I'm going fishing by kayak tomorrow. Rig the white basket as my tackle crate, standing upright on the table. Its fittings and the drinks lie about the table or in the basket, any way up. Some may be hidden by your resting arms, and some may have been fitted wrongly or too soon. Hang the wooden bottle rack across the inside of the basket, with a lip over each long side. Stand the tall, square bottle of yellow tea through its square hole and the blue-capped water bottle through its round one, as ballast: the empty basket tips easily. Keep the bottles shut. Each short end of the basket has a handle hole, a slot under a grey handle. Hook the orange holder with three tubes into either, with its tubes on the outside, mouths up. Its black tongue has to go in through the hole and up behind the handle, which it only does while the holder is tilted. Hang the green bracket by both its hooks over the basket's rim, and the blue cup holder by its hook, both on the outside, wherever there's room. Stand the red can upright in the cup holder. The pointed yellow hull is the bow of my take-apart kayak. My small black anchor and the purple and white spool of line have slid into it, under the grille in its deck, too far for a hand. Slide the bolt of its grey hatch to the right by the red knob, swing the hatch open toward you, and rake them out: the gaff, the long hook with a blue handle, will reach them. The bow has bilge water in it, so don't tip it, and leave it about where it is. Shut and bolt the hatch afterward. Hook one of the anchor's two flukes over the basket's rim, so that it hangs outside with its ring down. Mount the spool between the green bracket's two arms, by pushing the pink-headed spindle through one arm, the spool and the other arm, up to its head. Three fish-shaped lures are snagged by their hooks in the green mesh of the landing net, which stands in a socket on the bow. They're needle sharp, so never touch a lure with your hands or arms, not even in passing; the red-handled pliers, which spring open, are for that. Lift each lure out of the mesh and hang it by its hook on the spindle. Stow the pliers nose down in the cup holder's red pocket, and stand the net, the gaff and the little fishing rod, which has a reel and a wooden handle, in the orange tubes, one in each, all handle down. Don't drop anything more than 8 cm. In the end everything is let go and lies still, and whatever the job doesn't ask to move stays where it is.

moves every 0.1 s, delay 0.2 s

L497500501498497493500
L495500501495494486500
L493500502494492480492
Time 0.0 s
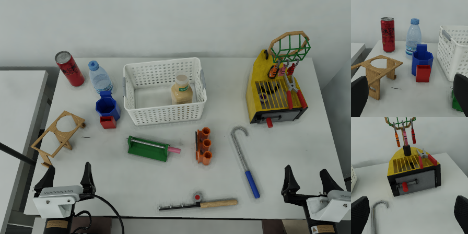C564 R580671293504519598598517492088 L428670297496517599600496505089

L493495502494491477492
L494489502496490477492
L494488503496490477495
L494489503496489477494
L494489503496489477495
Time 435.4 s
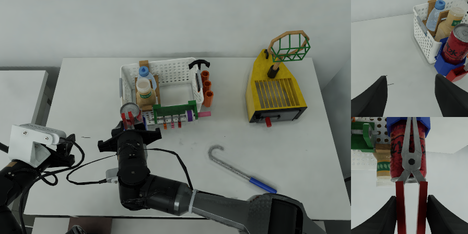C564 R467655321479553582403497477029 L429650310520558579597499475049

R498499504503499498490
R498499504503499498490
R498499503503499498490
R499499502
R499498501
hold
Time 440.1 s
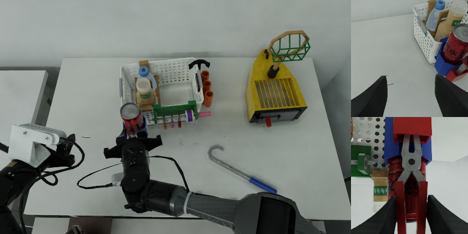C564 R466669322477551583403498475029 L429650310520558579597499475049

R499507500
R499508500
R500505500
R500503500
hold
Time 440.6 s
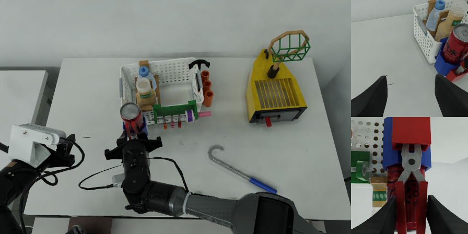C564 R466672322477551583403498475029 L429650310520558579597499475049

hold
hold
R500501500500500499533
R500501500500500499533
R500500500500500499520
hold
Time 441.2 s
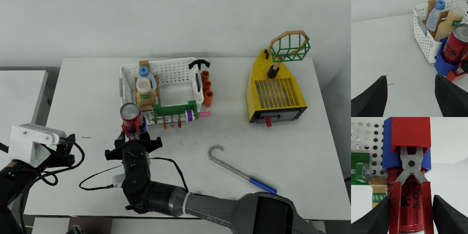C564 R466672322477551583403498475050 L429650310520558579597499475049

hold
hold
hold
R504493489
R508487477
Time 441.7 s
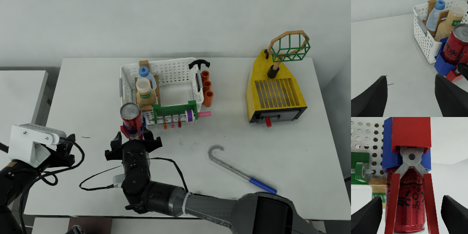C564 R466672322477551583403499474061 L429650310520558579597499475049

R514486472498502501500
R517488470496503503500
R525500478491508506500
R532510485486513508500
R535517489484516509493
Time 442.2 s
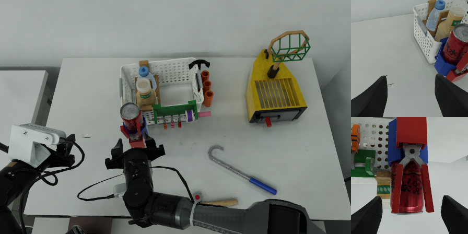C564 R469667314477552582403497475061 L429650310520558579597499475049

R535521490483517510493
R534523490483517510493
R532524489482517510500
R529526487482518509495
R527527486482518509500
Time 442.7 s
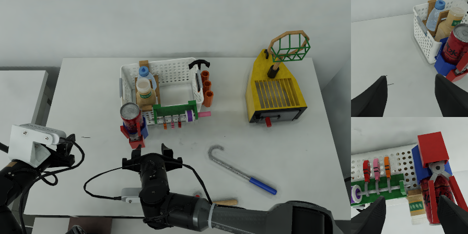C564 R481672309485566574402481497052 L429650310520558579597499475049

R525527484483519509495
R524528484483520509500
R522527482483520509494
R521528481483520508500
R519528480483521508495
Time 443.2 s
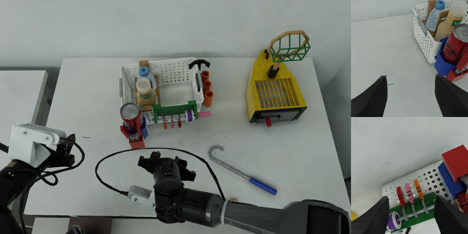C564 R491679304492578562408471525044 L429650310520558579597499475049

R517528479482521507500
R516527479482521507495
R515527478482522507500
R514526476483522506495
R512526475483523506500
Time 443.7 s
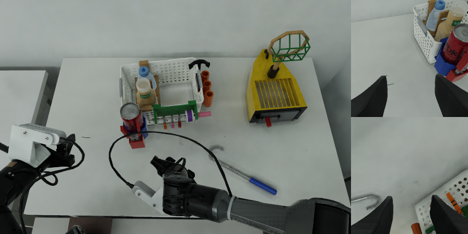C564 R497686298497588547421469553037 L429650310520558579597499475049

R511525474483523506495
R511524474482524506500
R509523474482524505495
R508522473482524505500
R507521472482525505500
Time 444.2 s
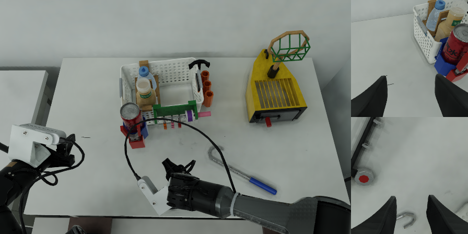C564 R502692291500595530444475579028 L429650310520558579597499475049

R507520471483524504500
R504516477486519503500
R503514478487517503500
R502514479487516502500
R503514478487516502500
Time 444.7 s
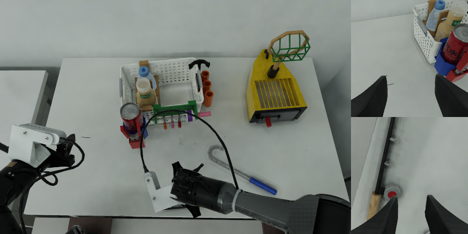C564 R503696285500599516466485593027 L429650310520558579597499475049

R502513480489514502500
R502512481489514501500
R501511481489514501500
R501511480488515502500
R502511480489515501500
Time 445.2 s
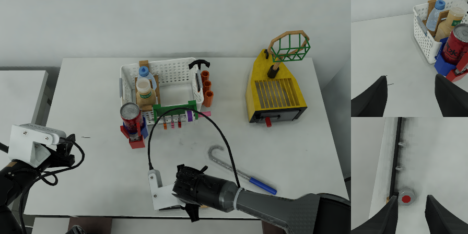C564 R504697282500600509478491597027 L429650310520558579597499475049

R501511482490512501500
R500509485492509501500
R500509487493506501500
R500508487493506501500
R499509488493506500500
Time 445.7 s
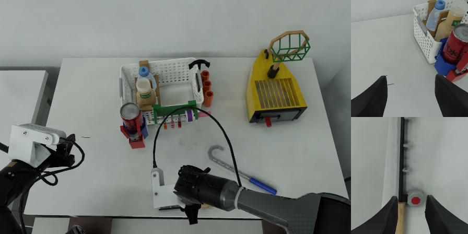C564 R505698280500600505487495599027 L429650310520558579597499475049

R499509488493505500500
R499508490495505500500
R500507493496503500500
R500504496
R499502498
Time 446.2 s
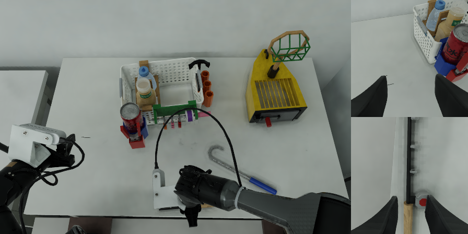C564 R505699277500600500491500600027 L429650310520558579597499475049

hold
hold
hold
hold
R499510500
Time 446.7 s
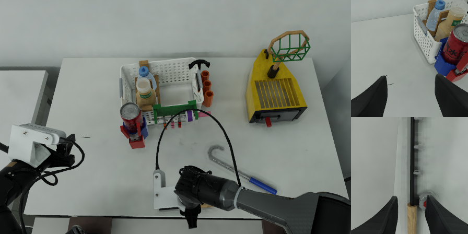C564 R505700277499600499493501600027 L429650310520558579597499475049

R499519500
R499516500
R499516500
R499514500
R499515500
R499510500
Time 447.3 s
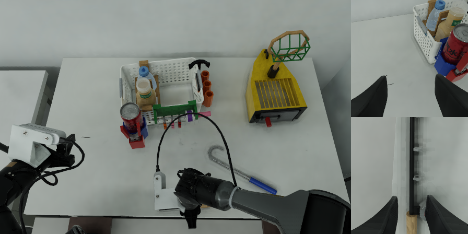C564 R505706277500600499492501600027 L429650310520558579597499475049

R499509500
R499508500
R499506499
R499506499
R500506499
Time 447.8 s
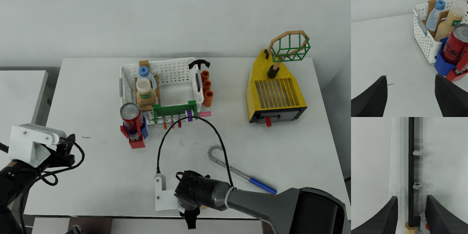C564 R505711277500600499492501600027 L429650310520558579597499475049

R500507499
R500507499
R499504499
hold
hold
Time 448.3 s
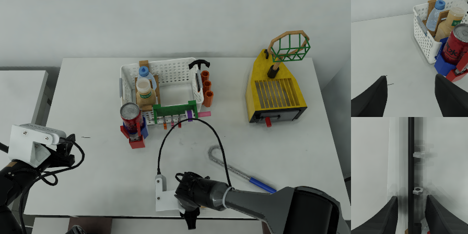C564 R505713277500600499493501600027 L429650310520558579597499475049

hold
hold
R499499499501499500472 L513497506503506498500
R499499500501499500472 L525493512505512497500
R500488501501500500488 L535490517508518495500
R500476502500501501495 L539488520509519495500
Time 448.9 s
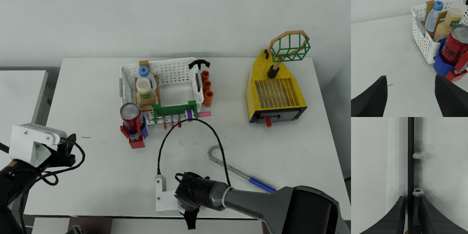C564 R505714277499600499493501600009 L431649311523556579596499472049

R500477502500501501495 L528490515507514496500
R498472512502502504495 L527490514506513496500
R498469523504505507495 L530489514507515495500
R498471524504505507495 L528489513507514496500
R498470528505506508495 L530488513508515496500
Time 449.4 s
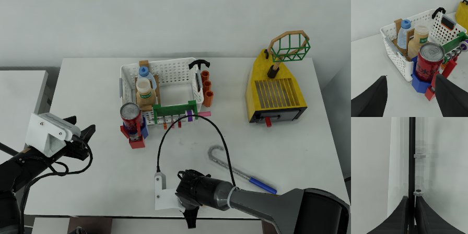C564 R504706279496600500494500600005 L445646318546547575586496449049

R499470531506506510495 L532487513508516496500
R499472530506506509495 L531486511507515496500
R499470532507507510495 L532485511508516496500
R497467535508507512495 L535485511508517495500
R497469533508507511495 L532485508508516495500
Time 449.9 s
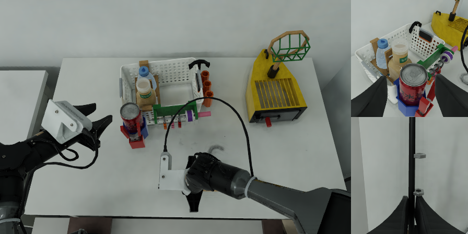C564 R505698288487599506503494600005 L454644324560540569576496435049

R495467535509507512495 L529485505507515496500
R495464536510508514495 L528485503506514496500
R495466534509507513495 L526486499506513496500
R494463535510508514495 L520487495504510496500
R494461536511508514495 L515488491503508497500
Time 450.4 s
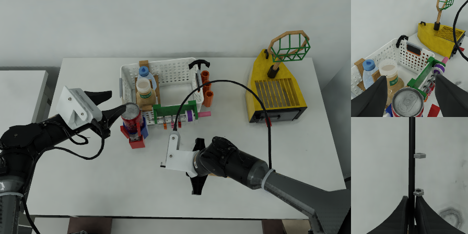C564 R507687301476596517514486598005 L464642331572533561565499424049

R494463534511508513495 L512488489503507497500
R494460535512508514495 L512489489503506497500
R494457537512509515495 L512489489502506497500
R493459535511509515495 L511490489502506498500
R493457536512509516495 L509491490502505498500
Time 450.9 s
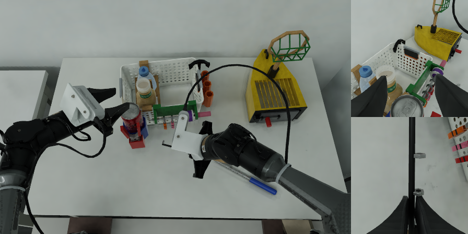C564 R508678311468590528525479595005 L465642331574531560563499422049

R493454537513510517495 L506492493502503499500
R493456533512509515495 L503494495
R492453535513510516495 L502496497
R492450537513511518495 L500498499
R493454533513510517495
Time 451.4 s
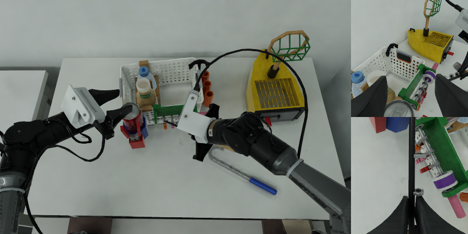C564 R508669320462584539536475590005 L467640329577529557560499420049

R493451535513510518495
R493447537514511519495
R493451533513509517495
R492449535514510518495
R492447538514511520495
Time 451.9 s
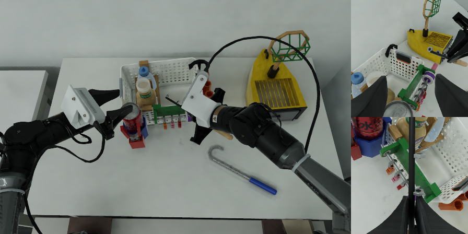C564 R508658331455573552551473582005 L467640328577529557560499420049

R493453533513509517495
R495452535514509519495
R495448538515510520495
R495444543516512523495
R496441544516513525495
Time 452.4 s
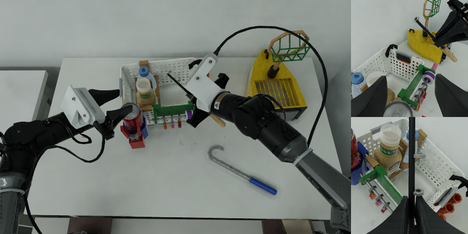C564 R507649340452562562563475574005 L467640328577529557560499420049

R500441544517513525495
R503441545518513525495
R507441544519512525495
R510441544520512525495
R516441543522512524495
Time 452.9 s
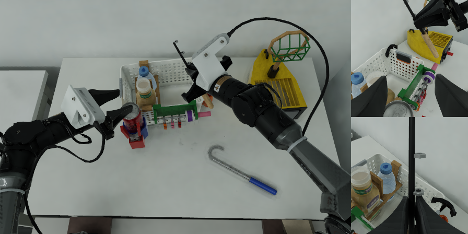C564 R507641355451545575579485560005 L467640328577529557560499420049

R520441542522513524495
R527441540523513524495
R532441538524512523495
R525444525521509518495
R521451517520506515495
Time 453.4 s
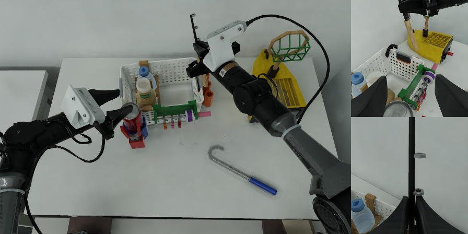C564 R514636371458524588590496544005 L467640328577529557560499420049

R520457514520505513495
R518465512519504512495
R514472508517503510495
R507477504516502508495
R503478502515501507495
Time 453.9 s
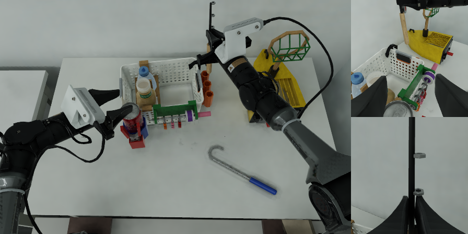C564 R521637377463514592593501537005 L467640328577529557560499420049

R502479502515501506495
R502480502515500506495
R502471500515500506495
R501469501515500507495
R501467501515500507495
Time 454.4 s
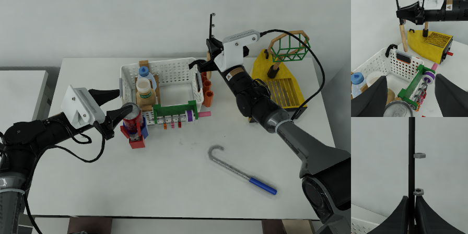C564 R521647379464513592593501536005 L467640328577529557560499420049

R501465501515500507495
R501466501514500506495
R500466501514500506495
R500468502513500506495
R500471502513500506495
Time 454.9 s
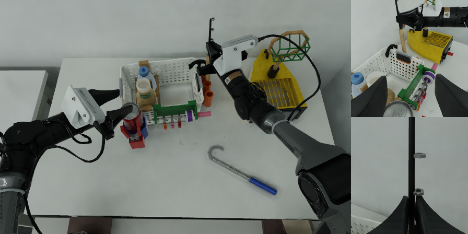C564 R521650380464511593593501536005 L467640328577529557560499420049

R500473502512500505495
R500474502512500505495
R499474502511500505495
R500474501511500505495
R500474500510500504495
